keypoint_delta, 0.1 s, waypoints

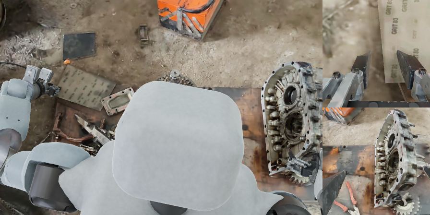R 421 1118 346, -1 61 79, 100 -3 3, 101. L -425 1455 708, 19 85 49, 93 1 -37, 36. Camera 1468, 0 92 39, 100 0 0

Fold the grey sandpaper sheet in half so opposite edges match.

L500502501495501502503501497
